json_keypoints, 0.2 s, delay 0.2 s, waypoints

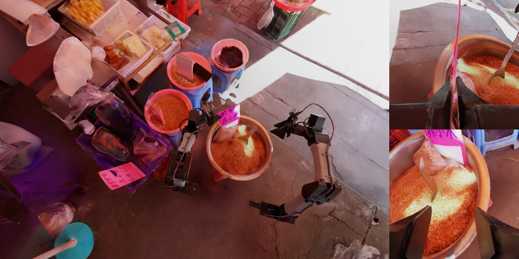R 452 -139 706, 24 88 -41, 83 -40 -38, 57. L 451 185 677, 63 -77 -10, -69 -62 37, 4. Camera 44 233 1671, 28 7 -96, 26 -97 0
{"right": {"points": [423.4, -245.3, 755.2, 419.6, -124.1, 721.0, 483.9, -154.8, 691.7]}, "left": {"points": [375.1, 277.5, 688.7, 442.7, 177.9, 681.3, 459.5, 192.8, 672.4]}}

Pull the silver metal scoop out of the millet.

{"right": {"points": [423.5, -245.5, 755.8, 419.8, -124.6, 720.7, 483.4, -155.3, 691.6]}, "left": {"points": [385.6, 276.8, 686.0, 455.6, 179.1, 678.5, 469.3, 191.5, 671.0]}}
